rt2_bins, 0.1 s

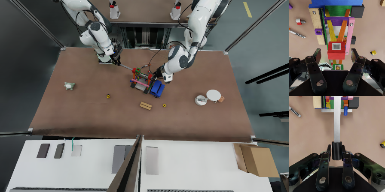R 284 -245 285, 8 19 -98, 91 -41 -1, 24. L 437 95 307, -21 -43 -88, 91 -42 -1, 62. Camera 877 25 1053, -31 0 -95, -2 100 0

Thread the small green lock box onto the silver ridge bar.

0 128 128 128 128 128 128 255 128 127 126 128 128 128 68
